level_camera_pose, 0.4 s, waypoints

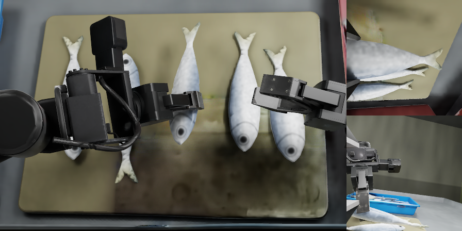R 62 626 233, -96 -10 25, -6 99 15, 73. L -57 713 244, 55 79 27, 82 -57 0, 54. Camera 1624, -10 95 30, 99 10 0
R515657308404490525494599515073 L486678311555579527582443500054

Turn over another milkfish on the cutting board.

R509659308406496535497600502073 L488671308580555524555417505048
